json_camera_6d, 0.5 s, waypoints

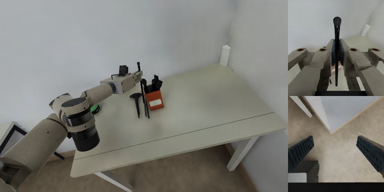R 662 537 434, 44 32 84, 83 20 -51, 76. L -22 -92 569, 43 -37 82, 89 5 -45, 7. Base. Head 32 50. Camera 624, -25 -67 -70
{"right": {"position": [0.662, 0.537, 0.434], "rotation": [0.330, -0.926, 0.181, 0.835, 0.197, -0.514], "gripper": 0.076}, "left": {"position": [-0.022, -0.092, 0.569], "rotation": [-0.125, -0.929, -0.348, 0.892, 0.049, -0.449], "gripper": 0.007}, "base": [0.000, 0.000, 0.000], "head": [0.559, 0.870]}

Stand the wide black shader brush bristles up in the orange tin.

{"right": {"position": [0.662, 0.537, 0.434], "rotation": [0.329, -0.927, 0.182, 0.835, 0.196, -0.514], "gripper": 0.076}, "left": {"position": [-0.018, -0.130, 0.584], "rotation": [-0.196, -0.718, -0.668, 0.812, 0.263, -0.521], "gripper": 0.000}, "base": [0.000, 0.000, 0.006], "head": [0.554, 0.871]}
